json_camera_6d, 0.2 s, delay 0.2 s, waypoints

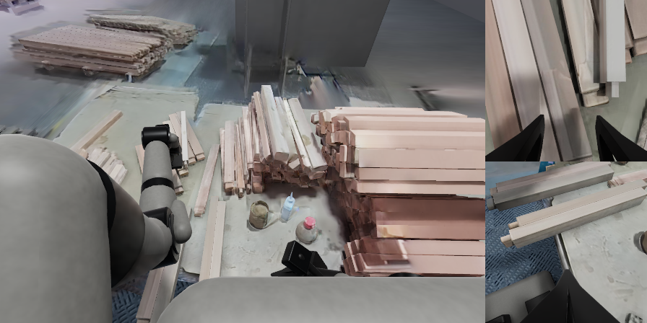R 72 245 508, -75 16 65, 41 -65 63, 0. L -248 10 820, -11 25 96, 98 -13 14, 44. Base. Camera 681, 1 -70 -71
{"right": {"position": [0.072, 0.245, 0.508], "rotation": [-0.522, -0.741, -0.423, 0.413, -0.653, 0.634], "gripper": 0.000}, "left": {"position": [-0.248, 0.010, 0.820], "rotation": [-0.156, -0.960, 0.234, 0.982, -0.125, 0.141], "gripper": 0.044}, "base": [0.000, 0.000, 0.000]}

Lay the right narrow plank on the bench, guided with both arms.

{"right": {"position": [0.072, 0.245, 0.508], "rotation": [-0.517, -0.746, -0.419, 0.414, -0.647, 0.640], "gripper": 0.000}, "left": {"position": [-0.248, 0.010, 0.820], "rotation": [-0.156, -0.959, 0.236, 0.982, -0.126, 0.140], "gripper": 0.046}, "base": [0.009, 0.000, 0.000]}
